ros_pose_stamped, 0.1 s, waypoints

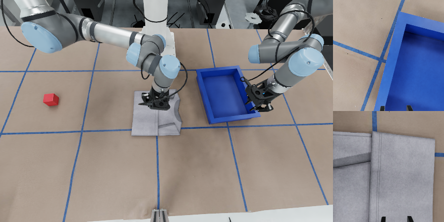R 490 -30 80, 0 -25 -97, -1 -97 25, 34. L 553 444 162, 0 0 -100, -94 -33 0, 34. Camera 855 -11 803, -41 7 -91, 6 100 5
right_pose: {position: {x: 0.4899, y: -0.0300, z: 0.0795}, orientation: {x: 0.992, y: -0.006, z: 0.000, w: 0.124}}
right_gripper: {position: 0.0336}
left_pose: {position: {x: 0.5531, y: 0.4443, z: 0.1618}, orientation: {x: 0.817, y: -0.577, z: -0.001, w: 0.001}}
left_gripper: {position: 0.0337}

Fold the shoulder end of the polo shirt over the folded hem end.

right_pose: {position: {x: 0.4876, y: -0.1387, z: 0.1048}, orientation: {x: 0.994, y: -0.006, z: 0.000, w: 0.110}}
right_gripper: {position: 0.0342}
left_pose: {position: {x: 0.5500, y: 0.4247, z: 0.1568}, orientation: {x: 0.841, y: -0.541, z: -0.001, w: 0.001}}
left_gripper: {position: 0.0340}
